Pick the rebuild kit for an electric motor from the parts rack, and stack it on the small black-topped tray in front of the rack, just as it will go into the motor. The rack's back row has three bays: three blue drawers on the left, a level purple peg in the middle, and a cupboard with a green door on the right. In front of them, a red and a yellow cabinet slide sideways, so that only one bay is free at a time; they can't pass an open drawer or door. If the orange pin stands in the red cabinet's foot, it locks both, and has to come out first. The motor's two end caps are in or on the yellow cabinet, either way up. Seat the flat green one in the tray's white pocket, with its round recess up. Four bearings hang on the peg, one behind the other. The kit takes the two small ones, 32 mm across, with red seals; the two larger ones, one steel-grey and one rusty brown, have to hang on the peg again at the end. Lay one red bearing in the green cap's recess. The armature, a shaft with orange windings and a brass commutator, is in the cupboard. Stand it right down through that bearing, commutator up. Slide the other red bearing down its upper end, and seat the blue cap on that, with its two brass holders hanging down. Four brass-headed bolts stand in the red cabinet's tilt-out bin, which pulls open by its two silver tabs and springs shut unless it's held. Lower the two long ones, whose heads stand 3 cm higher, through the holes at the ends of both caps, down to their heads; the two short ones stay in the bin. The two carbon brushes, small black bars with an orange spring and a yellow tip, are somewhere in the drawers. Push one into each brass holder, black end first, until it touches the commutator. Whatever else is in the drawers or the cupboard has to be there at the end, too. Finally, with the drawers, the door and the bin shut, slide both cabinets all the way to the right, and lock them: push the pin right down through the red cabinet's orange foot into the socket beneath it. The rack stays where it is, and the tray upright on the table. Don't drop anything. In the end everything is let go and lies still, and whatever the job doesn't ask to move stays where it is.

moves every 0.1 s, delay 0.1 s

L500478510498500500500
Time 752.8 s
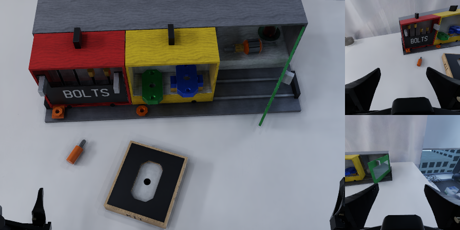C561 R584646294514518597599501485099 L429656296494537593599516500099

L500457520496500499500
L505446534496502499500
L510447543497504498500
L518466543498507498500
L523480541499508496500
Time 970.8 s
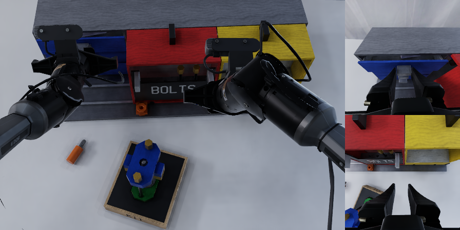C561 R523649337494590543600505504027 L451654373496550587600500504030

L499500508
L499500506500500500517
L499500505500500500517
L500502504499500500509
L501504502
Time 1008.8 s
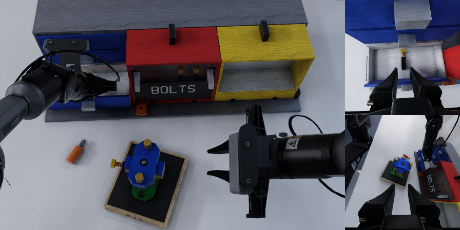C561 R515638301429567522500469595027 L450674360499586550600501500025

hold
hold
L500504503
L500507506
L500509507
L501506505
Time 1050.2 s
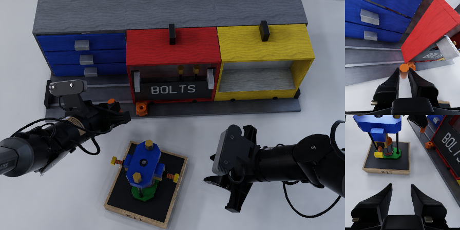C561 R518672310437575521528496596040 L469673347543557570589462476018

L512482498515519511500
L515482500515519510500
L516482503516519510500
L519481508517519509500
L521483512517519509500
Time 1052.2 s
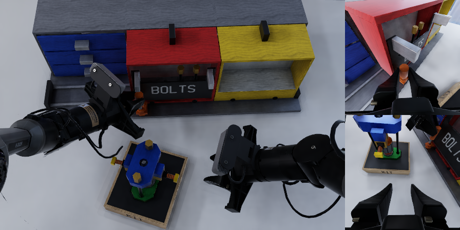C561 R518672310437575521528496596040 L482671352562549562570500429018

L501492502
L500493501
L500494501
L500494501
L501495501
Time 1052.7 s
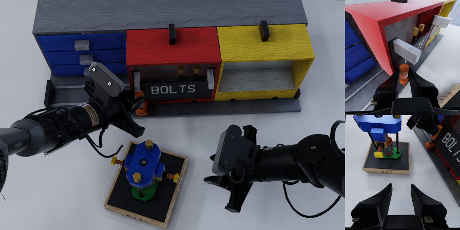C561 R518672310437575521528496596040 L482670352562548562571500429018

L501497500
hold
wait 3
L500502500
L500504500
L500507500
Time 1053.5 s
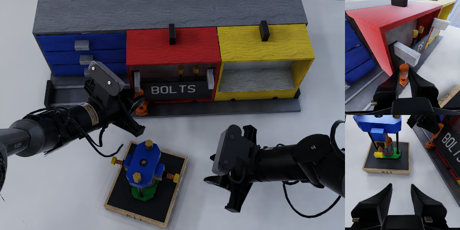C561 R518672310437575521528496596040 L482669352562547563571500430018

L500510500
L500512499
L499515499
L499517499
L499516499
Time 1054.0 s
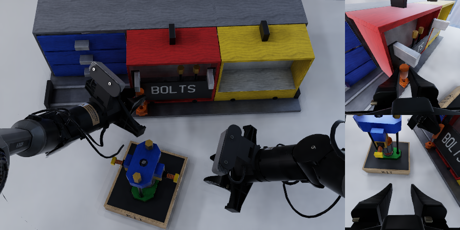C561 R518672310437575521528496596040 L483670353563545563571501429018

L498513498
L498510498
L499509498
L499509498
L499509498
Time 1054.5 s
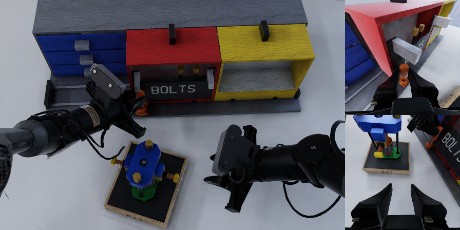C561 R518672310437575521528496596040 L483672353563546563571501429018

L499508499
L499507499
L499506499
L499506499
L499505499
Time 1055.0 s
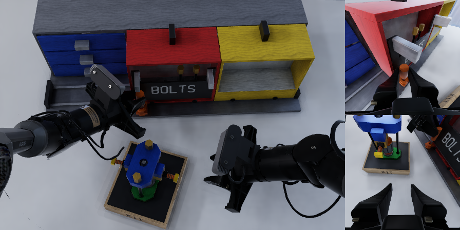C561 R518672310437575521528496596040 L483672352563545563571501429018

L499505499
L499505499
L499504500
L499505499
L499504499
L499504499
L499505499
L499504500
L499504500
L499504499
L499500499
L499496499
L499493499
L499490499
L500487500
L500487500
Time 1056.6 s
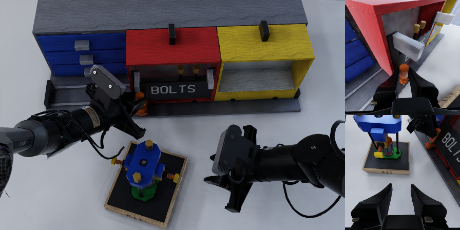C561 R518672310437575521528496596040 L483673352562548562571499430018

L500487500
L500487500503501500500
L500487500503501500500
L501488500503501499500
L501491500
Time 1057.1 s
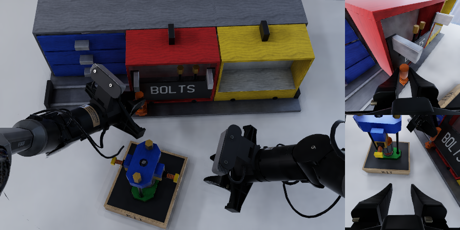C561 R518672310437575521528496596040 L483671352562548562570501429018

L500494501
L500496501
L500497502
L500497502
L500498501
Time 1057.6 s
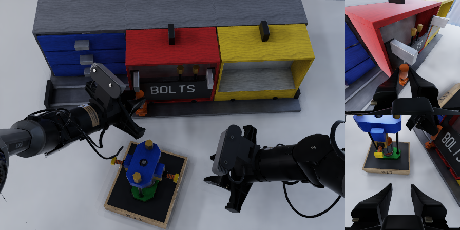C561 R518672310437575521528496596040 L483670352563547562570501429018

hold
hold
hold
hold
hold
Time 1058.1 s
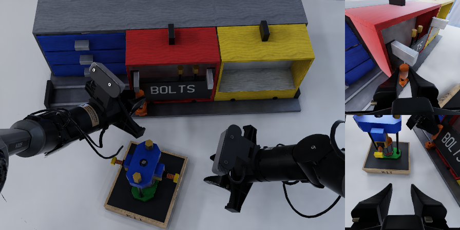C561 R518672310437575521528496596040 L483670352563546562570500429018

L499502501
L498504501
L498504501
L499504501
L499508500
L499511500
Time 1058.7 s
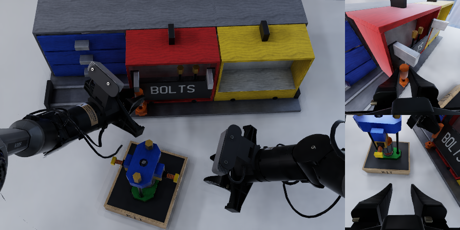C561 R518672310437575521528496596040 L482669352563545563570501429018

L499514500
L499516500
L500514499
L500510499
L500508499
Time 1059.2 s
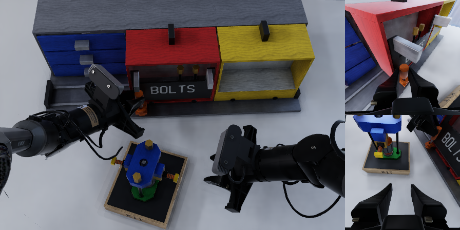C561 R518672310437575521528496596040 L482672353563545563571501429018

L500508499
L500508499
L500508499
L500507499
L500507499
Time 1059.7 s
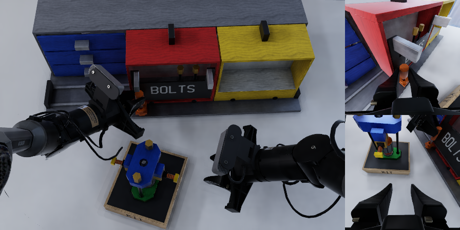C561 R518672310437575521528496596040 L482672353563544563570501429018

L499507499
L499506499
L499506499
L499506500
L499505500
L498505500
L498505500
L499505499
L499505500
L499505500
L499505500
L498505500
L498505500
L498501499
L499497499
L499494499
L499491499
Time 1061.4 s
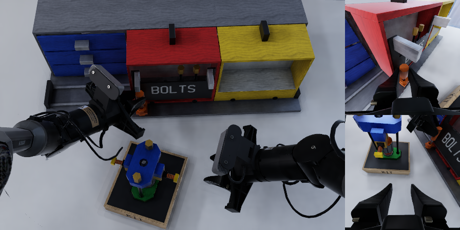C561 R518672310437575521528496596040 L483672353564544563570500429018

L499490499
L499487500
L500486500
L500486500
L500486500
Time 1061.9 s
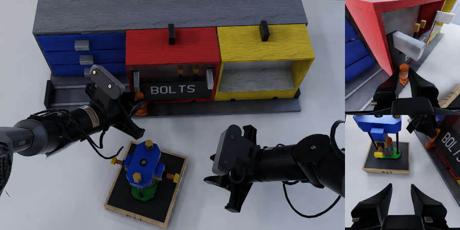C561 R518672310437575521528496596040 L482673352562548562571499429018

L500486500
L500488500
L501490500
L501494500
L501496500
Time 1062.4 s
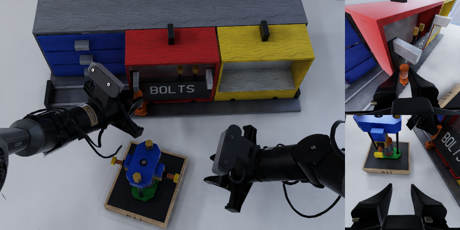C561 R518672310437575521528496596040 L482671352562547563571501429018

L501498500
L502498500
L502498500
L502499500
hold
hold
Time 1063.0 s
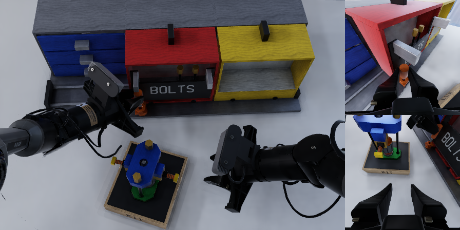C561 R518672310437575521528496596040 L482670352563546563570501429018

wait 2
L500502500
L499504500
L499507500
L499509501
L498513501
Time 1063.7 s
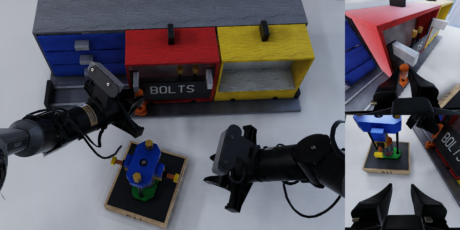C561 R518672310437575521528496596040 L482670352563545563570501429018

L498515501
L498513500
L499509500
L499507500
L499507500
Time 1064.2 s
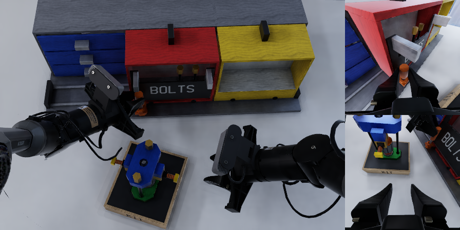C561 R518672310437575521528496596040 L482672352563545563570501429018

L499507500
L499507500
L499507500
L499506500
L499506500
L498505500
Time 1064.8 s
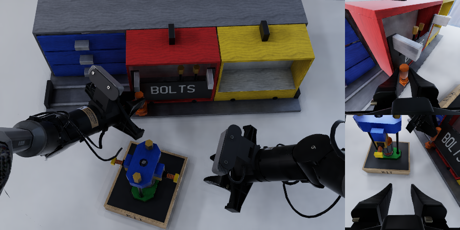C561 R518672310437575521528496596040 L482672352564545563570501429018

L498504500
L498504500
L498504500
L498504500
L498503500
L498503500
L498503500
L498504500
L498503500
L498503500
L500503500
L501502500499500501500
L501505501
L501508501
L500507501
L501501501
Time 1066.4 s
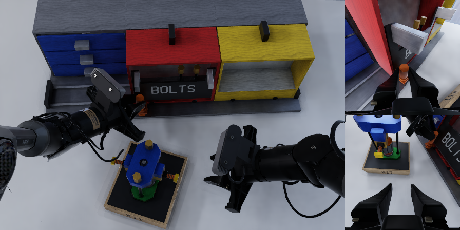C561 R518672310437575521528496596040 L482676352563547562570500429018

L501499501
L502500501
hold
hold
hold
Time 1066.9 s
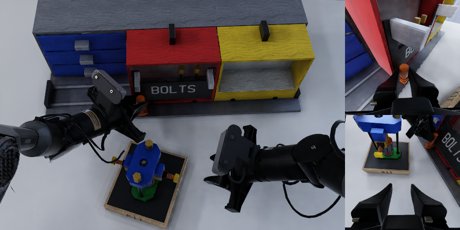C561 R518672310437575521528496596040 L483677352563546562570500429018

hold
L501499500500501499514
L501499500500501499509
L501497500
L500492503
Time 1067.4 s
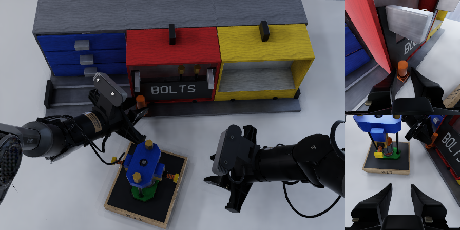C561 R518672310437575521528496596040 L483679352563548561570499428027

L500491503
L501491502
L501492502
L501492502
L501493502
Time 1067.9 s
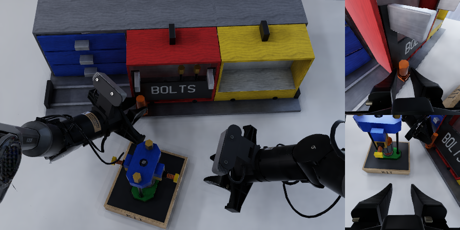C561 R518672310437575521528496596040 L482679352563548561570500428027

L502493502
L501494501
L501496501
L501497501
L500498501
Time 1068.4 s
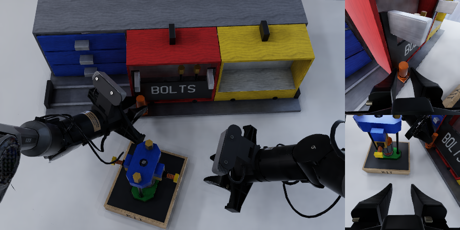C561 R518672310437575521528496596040 L483678352564547561569500428027

L500498501
L500498501
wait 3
L489490491
L478482482501499500500
L475475479
L479479477497499502500
L482487475495500503500
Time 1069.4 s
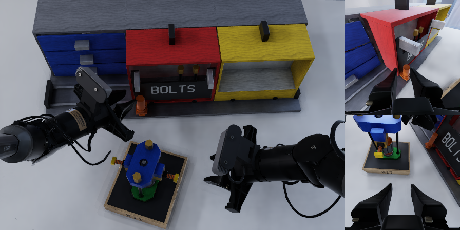C561 R518672310437575521528496596040 L476665349564541565571502430026

L482496472494501504500
L486507478494501504500
L492514485494501504500
L497517490494501504500
L498517491494500503500
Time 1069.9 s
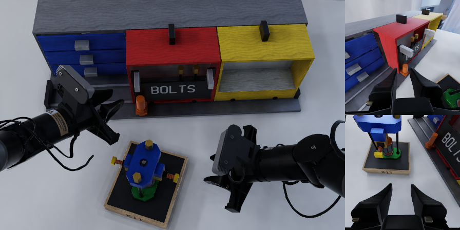C561 R518672310437575521528496596040 L472659344564541565570502429026

L498516492495500503500
L498516492495500504500
L498514494496500503500
L499510496497500502500
L501506498
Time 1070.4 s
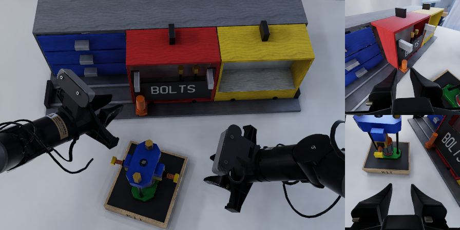C561 R518672310437575521528496596040 L471662343563545563571501429026

L501504499
L500503499
L501502499
L501502500
hold
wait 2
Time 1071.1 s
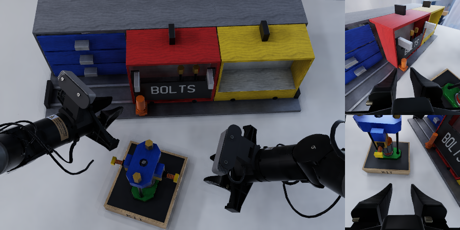C561 R518672310437575521528496596040 L471663342563546563571501429026

hold
hold
hold
hold
hold
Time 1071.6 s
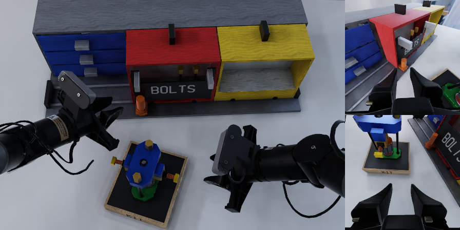C561 R518672310437575521528496596040 L471663342563546563571501429026

hold
hold
hold
hold
hold
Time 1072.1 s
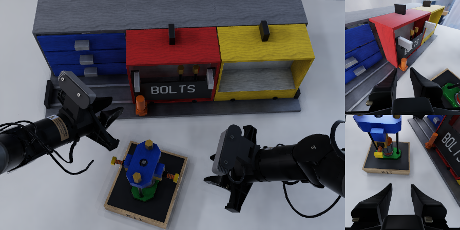C561 R518672310437575521528496596040 L471663342563546563571501429026

hold
hold
hold
hold
hold
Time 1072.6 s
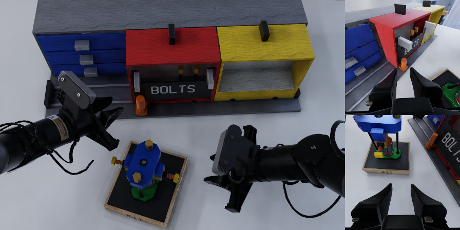C561 R518672310437575521528496596040 L471663342563546563571501429026

done
